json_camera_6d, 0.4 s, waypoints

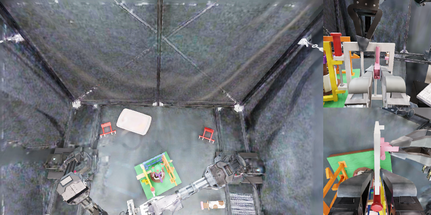R -30 475 955, -5 37 93, -96 25 -15, 8. L -56 529 975, 96 -26 14, 29 85 -44, 9. Camera 1249, 3 -44 -90
{"right": {"position": [-0.030, 0.475, 0.955], "rotation": [0.283, 0.897, -0.340, -0.958, 0.245, -0.149], "gripper": 0.008}, "left": {"position": [-0.056, 0.529, 0.975], "rotation": [0.005, -0.464, -0.886, 0.291, 0.848, -0.443], "gripper": 0.009}}

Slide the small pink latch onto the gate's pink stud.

{"right": {"position": [-0.031, 0.475, 0.955], "rotation": [0.287, 0.896, -0.339, -0.956, 0.245, -0.162], "gripper": 0.000}, "left": {"position": [-0.054, 0.532, 0.975], "rotation": [0.046, -0.344, -0.938, 0.284, 0.904, -0.318], "gripper": 0.000}}
